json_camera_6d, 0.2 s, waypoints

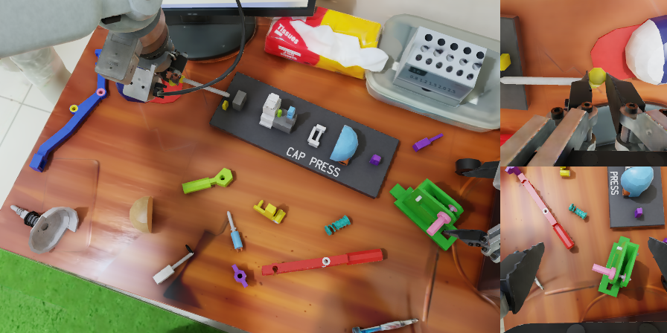R 268 47 609, -45 8 89, 43 -85 30, 83. L -141 -157 864, 7 18 98, -93 -34 13, 13. Camera 842, 0 -31 -95
{"right": {"position": [0.268, 0.047, 0.609], "rotation": [-0.780, -0.520, -0.349, 0.434, -0.850, 0.297], "gripper": 0.083}, "left": {"position": [-0.141, -0.157, 0.864], "rotation": [-0.356, 0.922, -0.150, -0.932, -0.339, 0.126], "gripper": 0.013}}

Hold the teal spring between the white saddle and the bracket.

{"right": {"position": [0.269, 0.047, 0.609], "rotation": [-0.783, -0.519, -0.344, 0.435, -0.851, 0.293], "gripper": 0.084}, "left": {"position": [-0.139, -0.162, 0.870], "rotation": [-0.404, 0.906, -0.126, -0.913, -0.390, 0.122], "gripper": 0.000}}
